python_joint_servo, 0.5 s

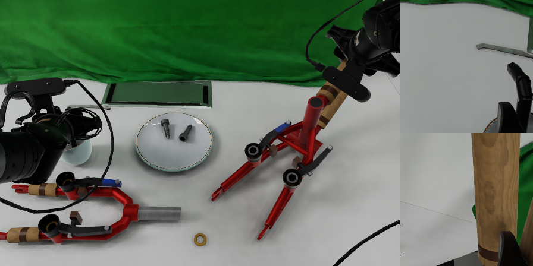R joints 8 117 -106 -28 51 -118, 542 -293 199, 62 -28 -73, 61 77 21, 33. L joints -13 99 -48 -70 -26 54, 441 297 109, 79 24 -56, 27 -96 -4, 32. Camera 33 40 536, 67 -3 -75, 0 -100 3
right.servo_j([0.146, 2.036, -1.843, -0.492, 0.885, -2.057])
right.gripper.move(0.033)
left.servo_j([-0.224, 1.723, -0.831, -1.216, -0.452, 0.944])
left.gripper.move(0.032)

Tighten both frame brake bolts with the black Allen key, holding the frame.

right.gripper.move(0.028)
left.servo_j([-0.174, 1.838, -0.924, -1.076, -0.427, 0.833])
